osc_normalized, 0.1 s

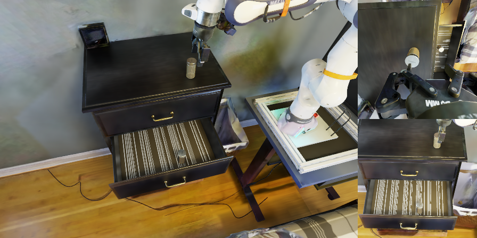R 525 -184 128, 10 -4 -99, 3 100 -4, 88. Camera 785 508 658, -16 -59 -79, -97 24 2

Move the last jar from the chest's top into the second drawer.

[0.000, -0.048, -0.001, 0.000, 0.000, 0.004, -0.99]
